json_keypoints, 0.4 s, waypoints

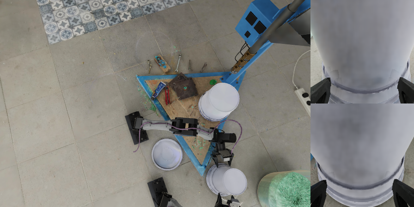R 353 -351 54, 42 73 -54, 86 -52 -4, 73. L 423 -185 46, -21 -95 -22, -98 21 1, 74. Camera 42 10 1262, 10 26 -96, 94 -35 0
{"right": {"points": [303.4, -439.1, 119.0, 313.5, -327.1, 56.3, 393.3, -375.3, 52.4]}, "left": {"points": [448.2, -70.7, 72.2, 377.2, -175.0, 46.3, 468.6, -195.0, 45.2]}}

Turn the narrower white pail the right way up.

{"right": {"points": [304.4, -422.7, 132.4, 314.3, -305.6, 80.4, 393.5, -351.6, 73.1]}, "left": {"points": [433.5, -88.1, 80.9, 356.5, -188.5, 58.1, 444.8, -214.0, 57.6]}}
